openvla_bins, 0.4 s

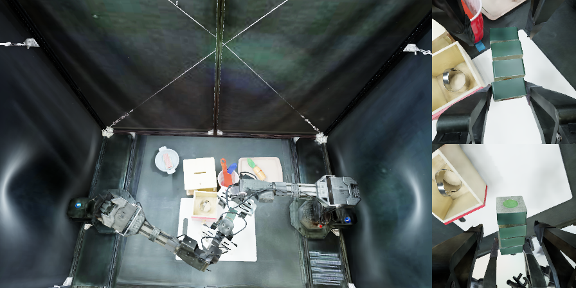R 64 272 1022, -11 56 82, 86 47 -20, 60. L 34 334 1021, 34 -26 90, 85 50 -18, 36. Camera 1241, 2 -43 -90

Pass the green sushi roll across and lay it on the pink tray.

128 128 128 128 128 128 246 128 119 110 128 130 129 1
